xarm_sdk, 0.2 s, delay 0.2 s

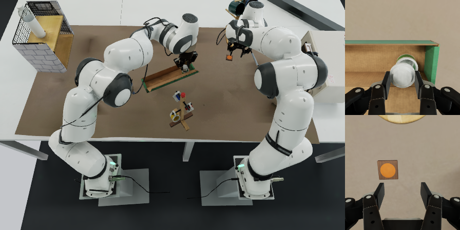R 649 -356 59, 0 0 -100, -21 -98 0, 60. L 544 -43 74, -1 1 -100, 43 -90 -1, 40. Camera -203 21 1079, 40 0 -92, 1 -100 0
right.set_servo_cartesian([649.0, -355.6, 58.6, -179.8, 0.2, -12.0])
right.set_gripper_position(583)
left.set_servo_cartesian([544.4, -42.8, 74.1, -179.3, 0.1, 25.7])
left.set_gripper_position(389)

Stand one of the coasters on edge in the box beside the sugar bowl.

right.set_servo_cartesian([679.5, -331.9, 40.8, -180.3, 0.1, -13.5])
right.set_gripper_position(584)
left.set_servo_cartesian([547.7, -44.8, 54.7, -180.0, -0.1, 25.6])
left.set_gripper_position(0)
